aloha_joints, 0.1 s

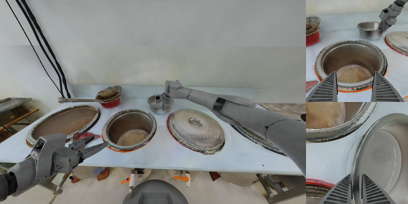R joints 20 -24 -77 -77 -19 -45 64, 722 -76 87, 44 5 -90, 89 10 44, 21. L joints 125 8 -62 -164 -45 35 -33, 307 302 195, 80 -30 -53, -35 -94 0, 84. Base. Camera 50 24 605, 84 0 -55, 1 -100 0
[2.181, 0.140, -1.089, -2.863, -0.787, 0.617, -0.575, 0.70, 0.356, -0.416, -1.346, -1.345, -0.330, -0.777, 1.122, 0.18, 0.000, 0.000, 0.000]

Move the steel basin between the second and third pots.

[2.181, 0.140, -1.089, -2.863, -0.787, 0.617, -0.575, 0.72, 0.352, -0.394, -1.352, -1.310, -0.328, -0.783, 1.089, 0.00, 0.000, 0.000, 0.000]
